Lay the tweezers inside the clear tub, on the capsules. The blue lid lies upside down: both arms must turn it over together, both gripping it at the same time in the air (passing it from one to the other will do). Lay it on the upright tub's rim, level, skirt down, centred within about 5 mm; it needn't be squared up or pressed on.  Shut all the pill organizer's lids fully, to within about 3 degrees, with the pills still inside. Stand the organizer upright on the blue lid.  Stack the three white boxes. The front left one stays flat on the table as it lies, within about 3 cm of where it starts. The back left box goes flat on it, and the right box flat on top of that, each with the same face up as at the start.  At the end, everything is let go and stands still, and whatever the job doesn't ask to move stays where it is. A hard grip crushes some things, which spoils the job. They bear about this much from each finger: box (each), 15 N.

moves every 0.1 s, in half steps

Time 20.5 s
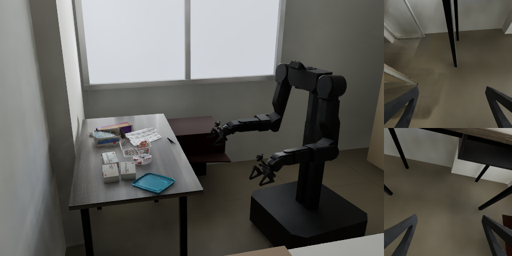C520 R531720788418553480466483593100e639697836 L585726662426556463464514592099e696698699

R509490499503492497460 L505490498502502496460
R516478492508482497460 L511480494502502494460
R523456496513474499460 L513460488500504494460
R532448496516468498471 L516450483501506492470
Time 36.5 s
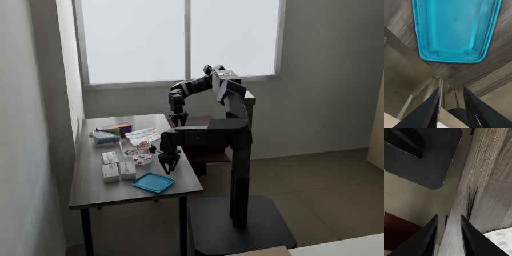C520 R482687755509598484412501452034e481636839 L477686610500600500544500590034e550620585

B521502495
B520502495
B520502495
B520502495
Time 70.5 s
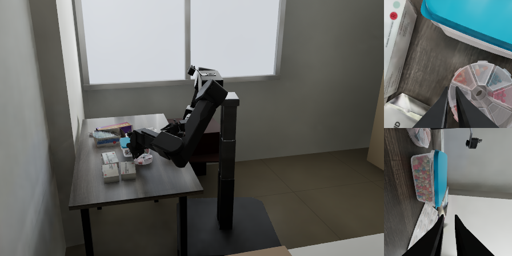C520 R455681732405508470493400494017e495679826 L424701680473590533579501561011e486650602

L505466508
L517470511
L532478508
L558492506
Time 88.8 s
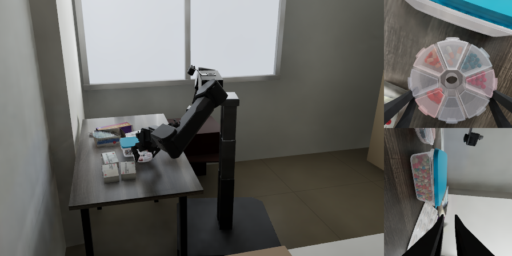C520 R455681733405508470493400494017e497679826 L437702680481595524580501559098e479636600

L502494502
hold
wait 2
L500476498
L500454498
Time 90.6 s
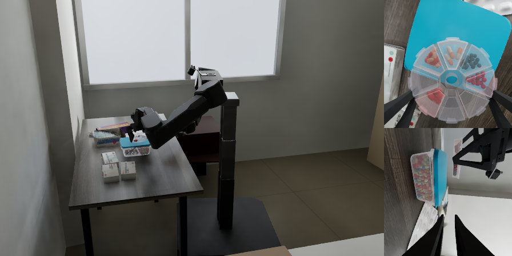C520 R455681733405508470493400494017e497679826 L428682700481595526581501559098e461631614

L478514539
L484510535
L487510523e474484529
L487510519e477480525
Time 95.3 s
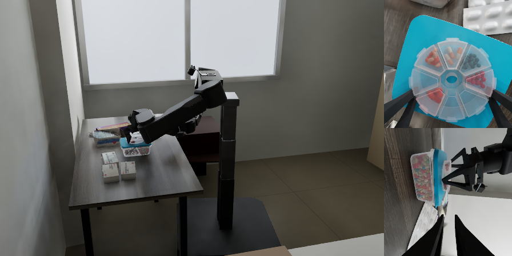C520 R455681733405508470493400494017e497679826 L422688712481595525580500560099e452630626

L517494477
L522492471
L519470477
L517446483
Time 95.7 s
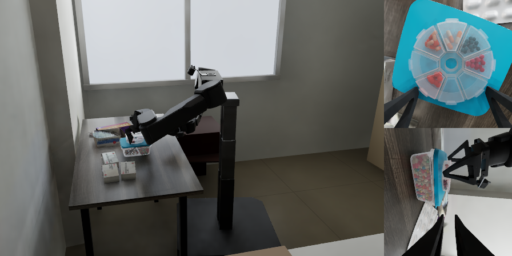C520 R455681733405508470493400494017e497679826 L426687707483596524580500559099e454628622

L511428489
L505416488
L501444490
L500472494e503472490
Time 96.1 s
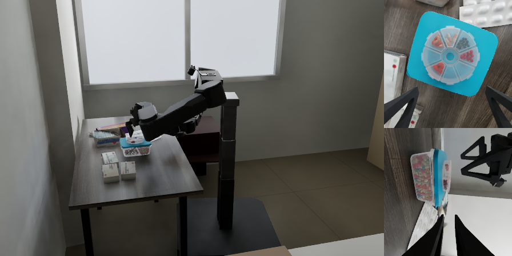C520 R455681733405508470493400494017e497679826 L427676706482595525581500559099e455624619

L502490496e500480496
L500488494
L502492494
L502492494
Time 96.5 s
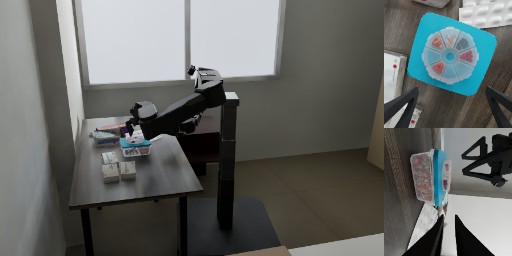C520 R455681733405508470493400494017e497679826 L427676706482595525581500559099e455622619

L502494496
L500496498
hold
hold
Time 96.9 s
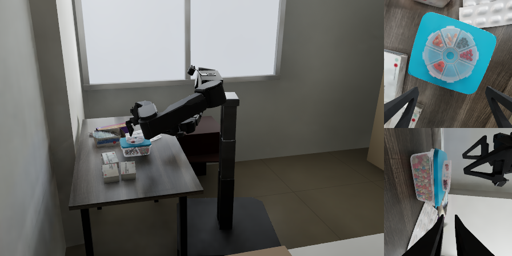C520 R455681733405508470493400494017e497679826 L427675705482595525581500559099e455622618

hold
L491498475498504500495
L481498451496508500495
L466498428496504500491
L458500424496502498491
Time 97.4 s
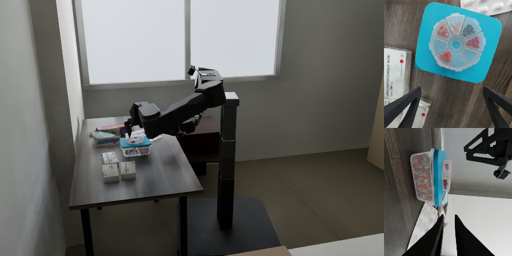C520 R455681733405508471493400494017e497679826 L426675697485596525586500552089e460618612

L458498426494502500491
L456498425494502500491
L460502426496504498491
L458506422494502498491
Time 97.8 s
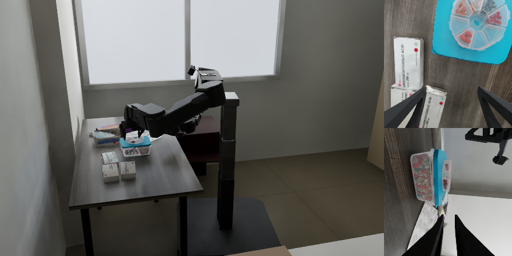C520 R455681733405508471493400494017e497679826 L420674683488597523589501545074e465614606

L469506446496498500491e511478489
L469508450496498500491e509480490
L471510438494506498491
L462516420496502498491
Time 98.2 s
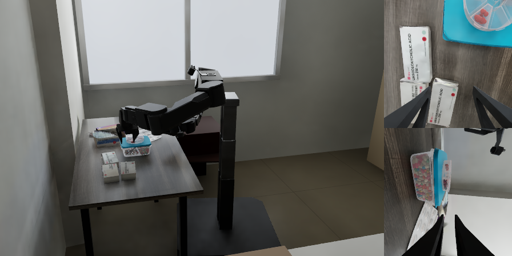C520 R455681733405508471493400494017e497679826 L417675675490597521592501540061e468611604

L467510440496496500491
L469514444494496500491
L471518442496506500491
L460524424494502500491
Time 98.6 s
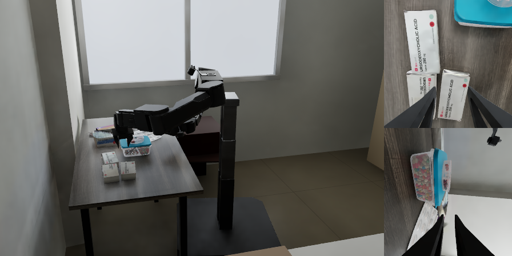C520 R455681733405508471493400494017e497679826 L413678665492597521593499535046e469610602

L467516440494496502491
L471518442494496502491
L475520447494504500491
L471522440494500500491
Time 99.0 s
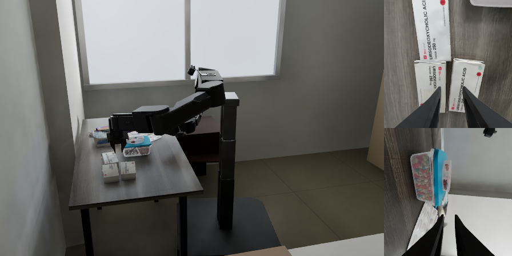C520 R455681733405508471493400494017e497679826 L409680655493598519594500533032e470610602

L473520448494498500491
L482516465496498500491
L486516471496500500491
L487514477496502500492
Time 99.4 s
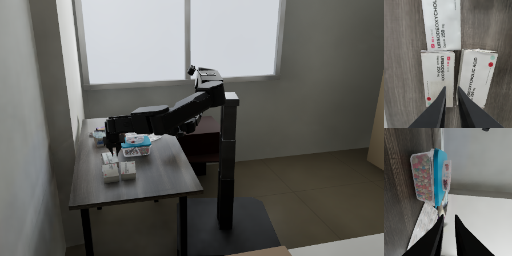C520 R455681733405508471493400494017e497679826 L406682648493598518595500532017e470610602

L487516479
L489514485
L491516485496502498500
L491516485
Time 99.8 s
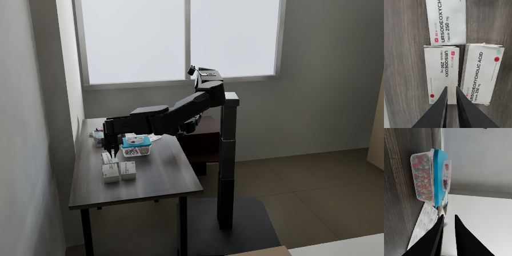C520 R455681733405508471493400494017e497679826 L404683644494598518595500531012e469610602

L489516485
L493514488
L494512492
L496512498
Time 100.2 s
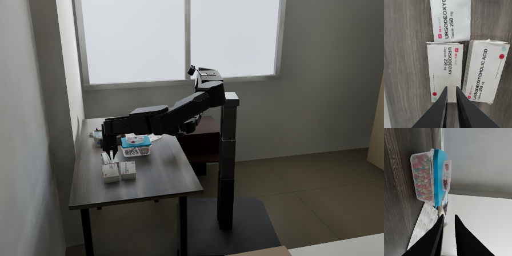C520 R455681733405508471493400494017e497679826 L403684642494598518595500532012e469611603

L496512500
L498510500
L498510500
L498510500
L498508500
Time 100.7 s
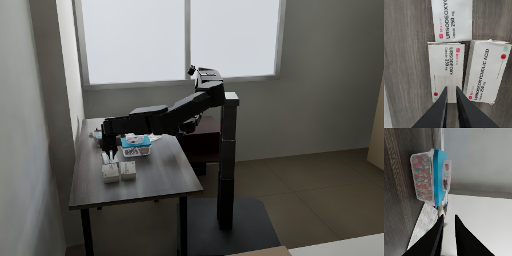C520 R455681733405508471493400494017e497679826 L403684642493598517595501532012e469611603

L500506500
L502506500
L502506500
L502504500
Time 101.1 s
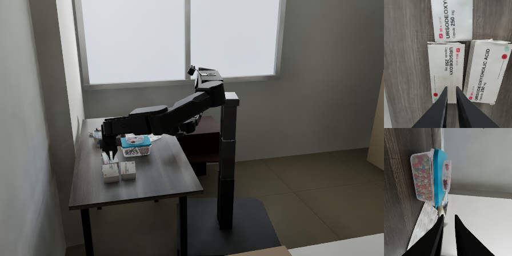C520 R455681733405508471493400494017e497679826 L403684642494598516595501532012e468611603

hold
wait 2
L500522502
L502542502500502500500
L504554504
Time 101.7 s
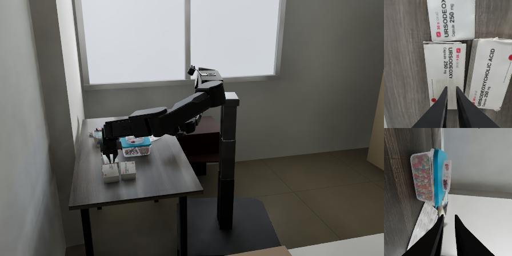C520 R455681733405508471493400494017e497679826 L403689642494599516595501531012e468613604

L502552502
L498528500
L500506500
L494498500
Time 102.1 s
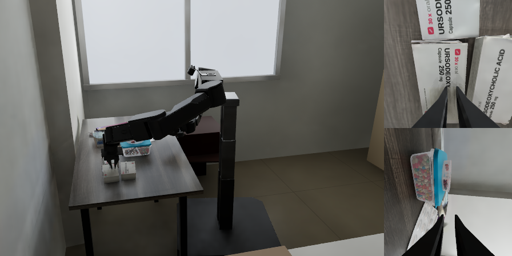C520 R455681733405508471493400494017e497679826 L404696642495599516595500530012e467617605

L496502502
L496506500
L498510502
L492504498
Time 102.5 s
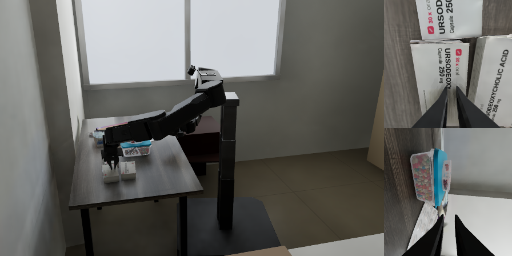C520 R455681733405508471493400494017e497679826 L403698642495599516595500530012e466617606

L490502491
L489502487
L487500485
L487500481
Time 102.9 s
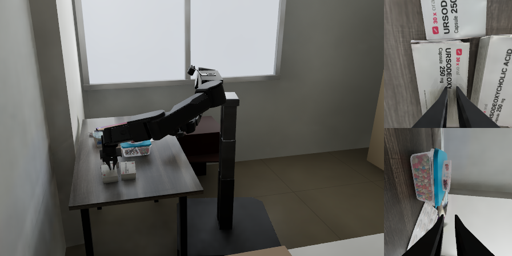C520 R455681733405508471493400494017e497679826 L402698642495598518596500529012e465617607

L485500479
L485500479
L483500477
L485500475
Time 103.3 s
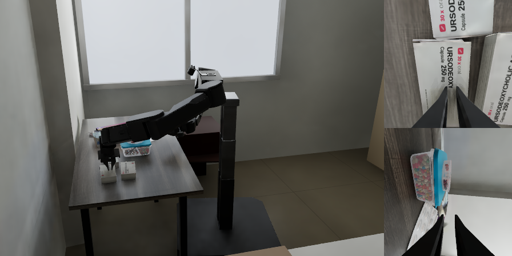C520 R455681733405508471493400494017e497679826 L400698640495598519596500529012e464617607

L485500473
L489476477
L493454482
L496436492
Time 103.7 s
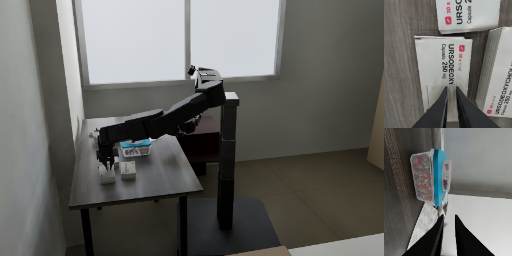C520 R455681733405508471493400494017e497679826 L399695638496599516595499530012e464616608

L492422494
L494446496
L498476500e508496492
L502490500e506504494
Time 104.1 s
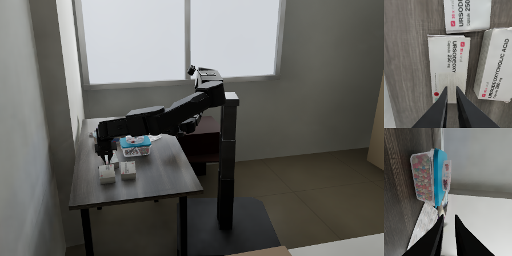C520 R455681733405508471493400494017e497679826 L398687637495599515595501531012e465612607

L498488504
L502496500
L502496500
L502496500
hold
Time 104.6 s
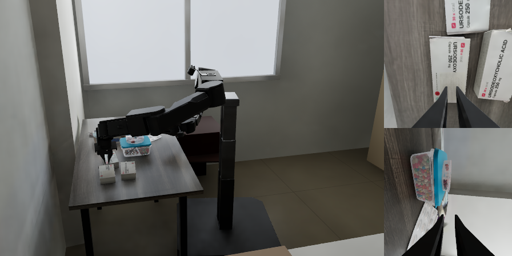C520 R455681733405508471493400494017e497679826 L398687637494599516595501531012e465612606

hold
hold
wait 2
L500500500500500500540
L500500500500500500540
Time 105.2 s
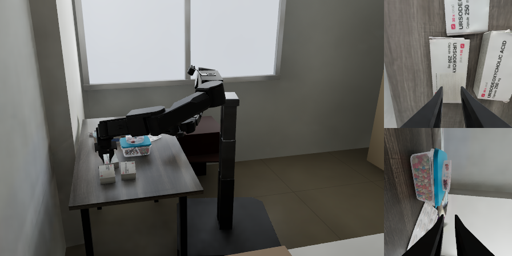C520 R455681733405508471493400494017e497679826 L398686637494599516595501531036e465613606

L500500500500500500540
L500500500500500500540
L500500500500500500537
L500500500500500500520
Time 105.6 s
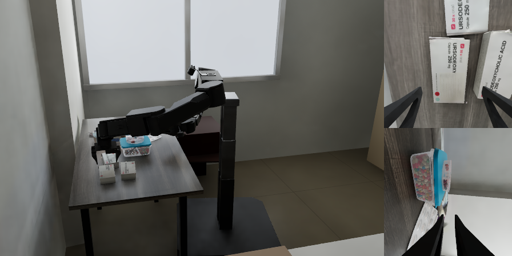C520 R455681733405508471493400494017e497679826 L398686637494599516595501531088e465613606

L500500500500500500506
hold
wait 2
L496516504500502500500
L492530508500506500500
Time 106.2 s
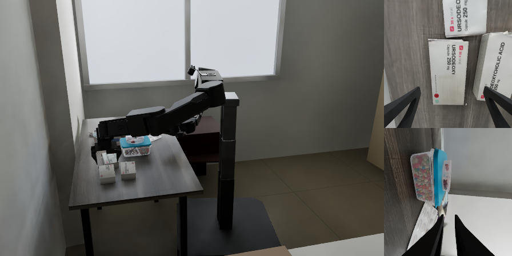C520 R455681733405508471493400494017e497679826 L398688637494598517596501529093e465613606

L492548502
L490548503
L494534502
L494528498
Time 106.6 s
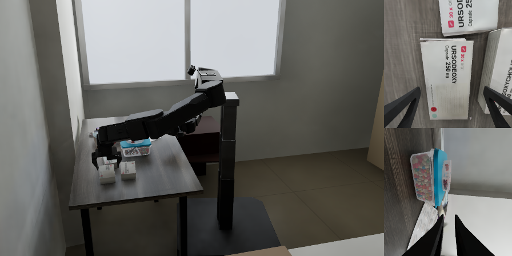C520 R455681733405508471493400494017e497679826 L398695638495598517596500528093e463617608

L492524498
L494526500
L496518500
L494512500
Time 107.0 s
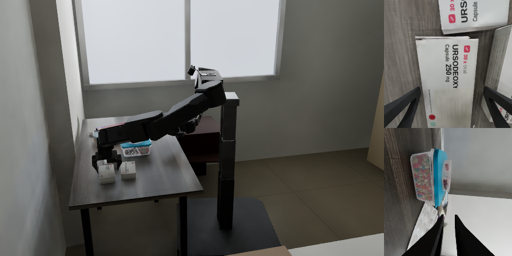C520 R455681733405508471493400494017e497679826 L398699638495598517596500528093e463619609

L494514500
L494518500
L496520500
L494518500
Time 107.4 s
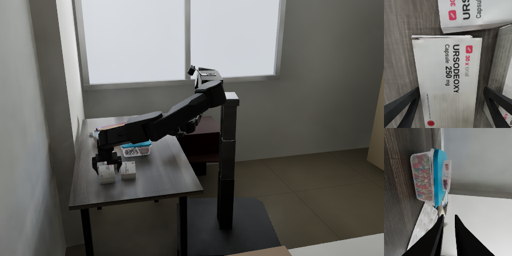C520 R455681733405508471493400494017e497679826 L398702638495598517596500528093e462620610

L494512500
L494506500
L494504502
L494504500
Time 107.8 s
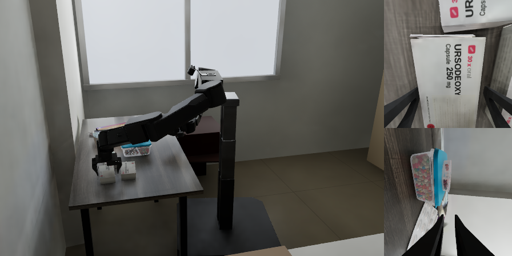C520 R455681733405508471493400494017e497679826 L398702638495598517596500528093e462621610

L496502502
hold
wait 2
L500500500498500500495
L500500500500500500495
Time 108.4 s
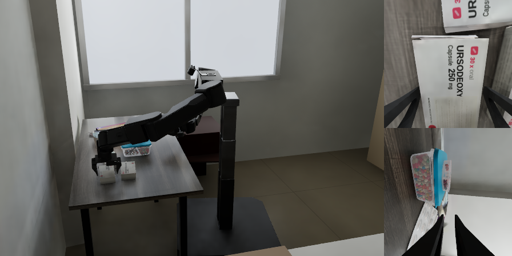C520 R455681733405508471493400494017e497679826 L397703638495599516596501528092e462621611

L500500502500500500495
L500500500500500500495
L502500502500500500495
L500500500500500500495
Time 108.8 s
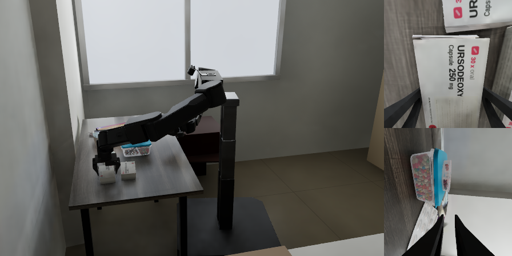C520 R455681733405508471493400494017e497679826 L397703638495599516596501528083e462621611

L502500502502500500495
L500500500500500500495
L502500500500500500495
L500500500500500500495
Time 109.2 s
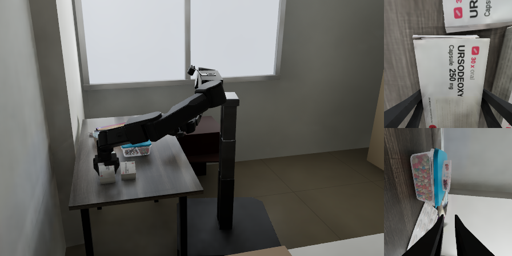C520 R455681733405508471493400494017e497679826 L397703638494599516596501528075e462621611

L502500500500500500495
hold
hold
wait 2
L500480500
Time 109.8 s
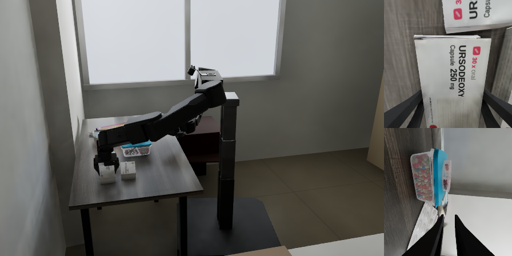C520 R455681733405508471493400494017e497679826 L397703638495599516596501528073e462620610

L500458500
L506430502
L508408498
L530432508500506506500
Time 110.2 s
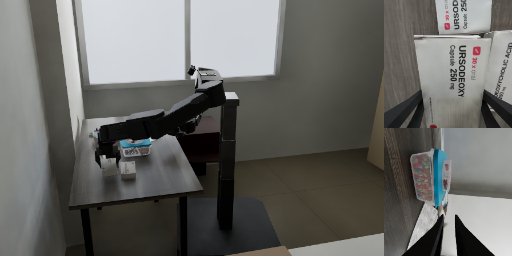C520 R455681733405508471493400494017e497679826 L400692639495599516596500529073e465616606

L555470521500510504500
L563492526500510500500
L561500525502508498500
L557506521502508496500
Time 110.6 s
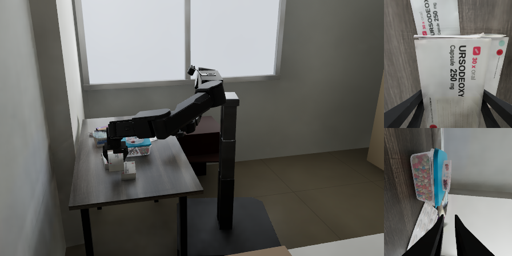C520 R455681733405508471493400494017e497679826 L409689643494599516597502524073e472614600

L553506517502506496500
L541504512500504498500e525510483
L530504508e519510487
L520500509
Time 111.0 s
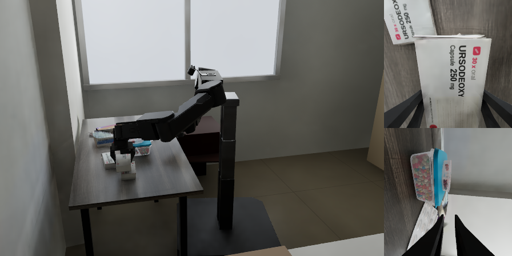C520 R455681733405508471493400494017e497679826 L417690646496599516598500522073e476616598

L514494503
L516496503502502500500
L518498503
L516498503
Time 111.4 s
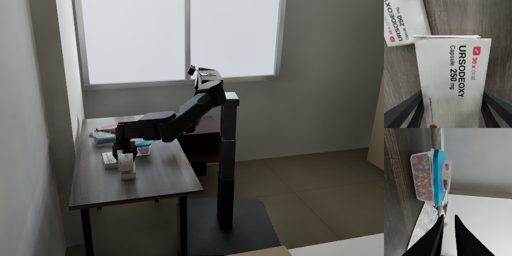C520 R455681733405508471493400494017e497679826 L419690647496599516598501520073e478616597

L516498503
L514498501
L508498500
hold
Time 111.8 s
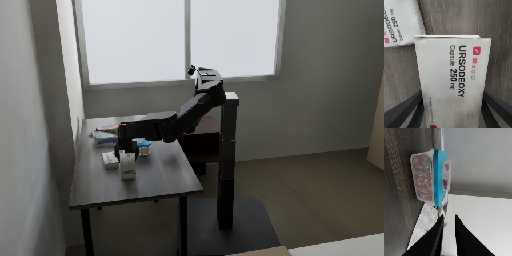C520 R455681733405508471493400494017e497679826 L421690647496599516598501520073e479616596

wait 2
L500506498
L500512500
L500518498
L496516498
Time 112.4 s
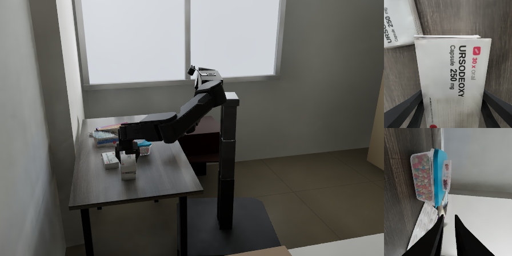C520 R455681733405508471493400494017e497679826 L422692648497598517598500520073e479617596

L494516498
L494516496
L494514496
L492508498
